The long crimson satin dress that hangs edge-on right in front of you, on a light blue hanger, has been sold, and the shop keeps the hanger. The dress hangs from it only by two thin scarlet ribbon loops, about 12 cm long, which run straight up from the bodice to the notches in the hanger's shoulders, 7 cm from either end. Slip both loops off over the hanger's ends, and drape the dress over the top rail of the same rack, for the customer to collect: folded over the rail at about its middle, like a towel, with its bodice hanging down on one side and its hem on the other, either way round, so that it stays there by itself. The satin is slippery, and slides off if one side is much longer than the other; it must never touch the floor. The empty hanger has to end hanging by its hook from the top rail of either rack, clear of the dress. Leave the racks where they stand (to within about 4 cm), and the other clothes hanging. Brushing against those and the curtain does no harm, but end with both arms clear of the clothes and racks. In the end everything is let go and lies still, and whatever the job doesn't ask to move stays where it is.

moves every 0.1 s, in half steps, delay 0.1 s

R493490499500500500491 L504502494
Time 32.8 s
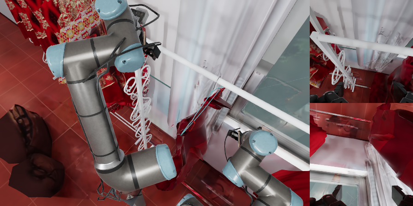C556 R600715343521589540413499549087 L491640401523589540588499452087

R487480499500500500491 L506506489
R480470499500500500491 L511508485
R476462499 L514510481
R475460497 L513510480
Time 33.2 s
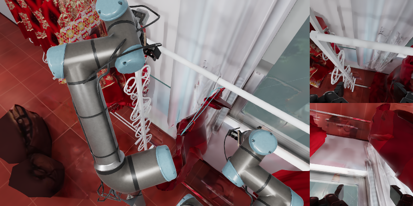C556 R599713342521589540413499549080 L492640400523589539588499452087

R473458498 L515510479
R473458498 L514510477
R475462497 L513510480
R476462499500500500491 L513510480500500500495
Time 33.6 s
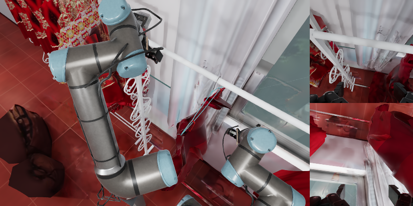C556 R596708342521589540413499549078 L494641397523589539588499452087

R478460498500500500491 L513510480500500500495
R478458498500502500491 L515510479500500500495
R476456499 L515510479
R475456497 L515510479
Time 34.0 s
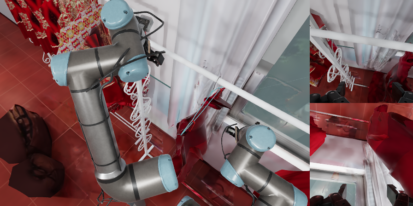C556 R593704342521589540413499549071 L495643395523589539588499452083

R475456497 L514510477
R475456497 L514510477
R480462497 L513510480
R480460499500502500492 L513510480
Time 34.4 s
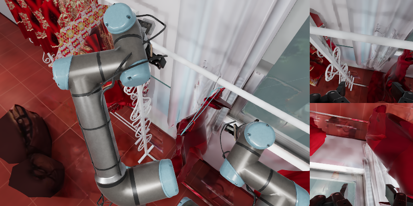C556 R590699342522589540413499549069 L497644392523589539588499452082

R482460499500504500492 L513510480
R483456500502506499492 L515510479
R485454500502506499490 L515510479
R485454500502506499500 L515512479
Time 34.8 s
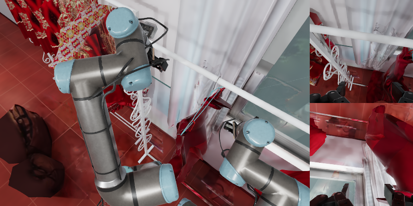C556 R588693341522589540414499551061 L499645389523589539588499452082

R485452500499506498500 L514512477
R485452500499506498500 L516512476
R487462499 L514510481
R489460500500506500500 L514508481500500500495
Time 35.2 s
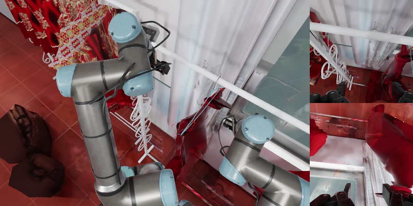C556 R586688341524589540415499553060 L500647387523589539588499452082

R489460500502508499500 L514508481500500500495
R491456499502510499500 L513510480500500500495
R492454501502510499500 L514510477
R492452501502510499500 L514512477
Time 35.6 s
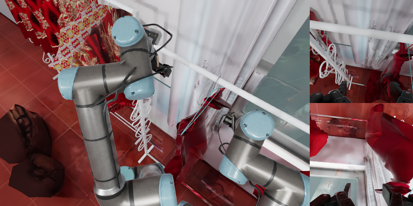C556 R585684341525588539417499555060 L502648385523589539588499452078

R492450501501510497500 L514512477
R492450501501510497500 L514512477
R494458500501508497500 L512510482
R496458500502510499500 L512508482
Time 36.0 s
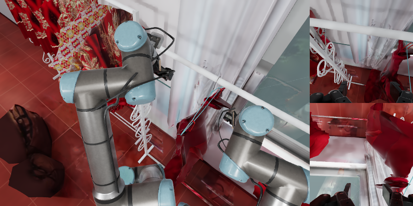C556 R584678341528588539419500559060 L504649382523589539588499452077

R498458501502510499500 L514508481
R498454501502512499500 L513510480
R499452503501514497500 L515510479
R499450503501514497500 L514510477
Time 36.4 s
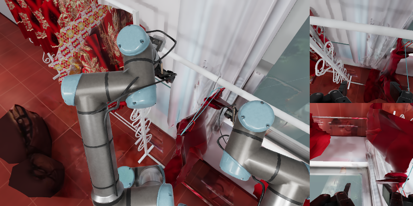C556 R584672342530588538422499563060 L506650380523589539588499452077

R501450502501514497500 L514510477
R501450502501514497500 L514510477
R501456502502512499500 L513510480
R503456501502514499500 L513510480500500500494
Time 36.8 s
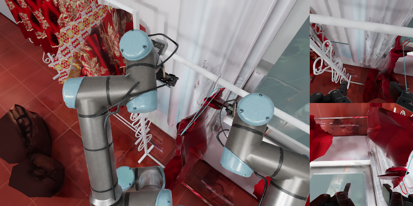C556 R584667342533587537426500567060 L507652377523589539588499452077

R503456503502514499500 L515510479500500500494
R506454504502516499500 L515512479500500500494
R506452504501516497500 L516512476
R507452506501516497500 L516512476
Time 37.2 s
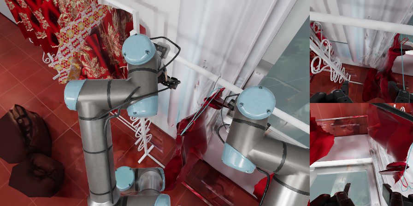C556 R584662342535587535430500571060 L509653375523589539588499452072

R507450506501516497500 L516512476
R507454506501514497500 L516512476
R511456506500516500500 L516512476
R516458509500516500500 L517512474
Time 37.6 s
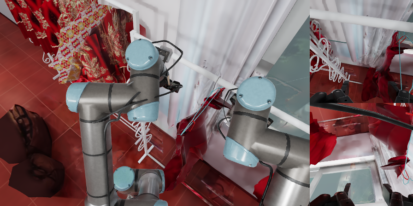C556 R585656343538586533434500575060 L511654372523589539588499452071

R520458511500518500500 L519514473
R522460513500518500500 L519514471
R525460514500520500500 L520514470
R522464513500518500500 L517514474
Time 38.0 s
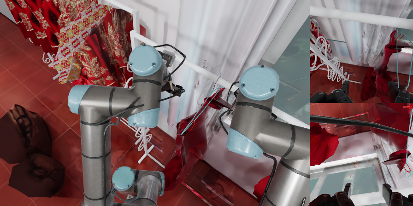C556 R587651344541586530440500580060 L513656369523589539588499452071

R528468515500518500500 L517514474502500499495
R530472516500516500500 L517514474502500499495
R533476519501516502500 L517514474502500499495
R539478521501518502500 L517514474
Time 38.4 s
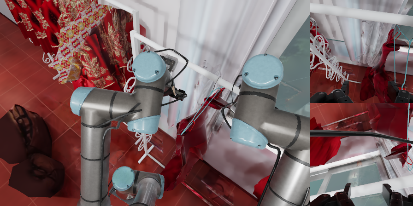C556 R590647346543586527446500584060 L515658366523589539588499452069

R539478521499518503500 L517514474
R539480521499518503500 L516514476
R541484520499516503500 L517514478500502500500
R541490522499516503500 L516514481
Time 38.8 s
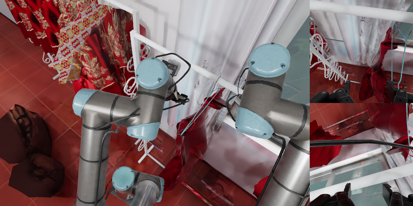C556 R595644348544587524452500588060 L517659363523589540588499452067

R543494521499514503500 L514516481502504499500
R544496523499514503500 L514516481
R544498523499514503500 L512516482
R544498523499514503500 L512514482502504499500
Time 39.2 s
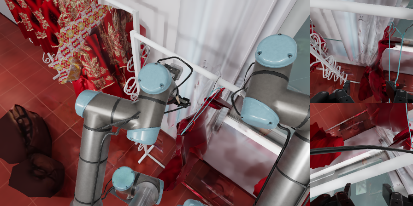C556 R600643351544587521458500591060 L519661361523589540587499451067

R544498523499514503500 L513514484
R535498518499512503500 L512510487
R535502518498510505500 L512512487502504499500
R535506518498510505500 L510514487
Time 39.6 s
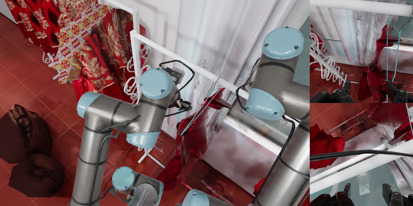C556 R605643354544588518463500593060 L520663359524589540586499449067

R537508522499512507500 L512516487502506499500
R539510523499512507500 L512516487502506499500
R540512525497512508500 L512518487502506499500
R542512524497512508500 L512518487504506499500
